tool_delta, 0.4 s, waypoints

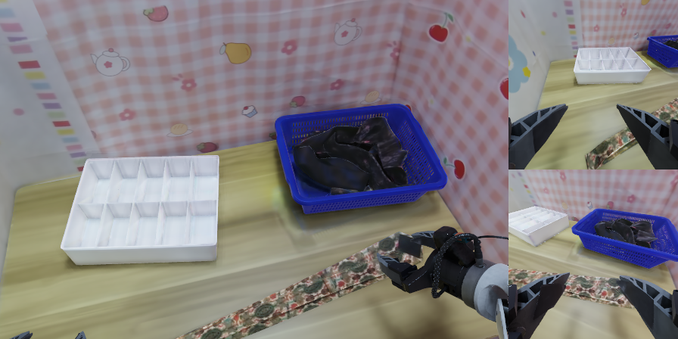R 269 662 348, -42 59 69, 86 1 51, 79. L -317 654 188, 0 57 82, 100 1 -1, 79. Camera 800, 0 78 63, 100 0 0

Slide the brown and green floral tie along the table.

R502475514491522502491 L477505504486491514479
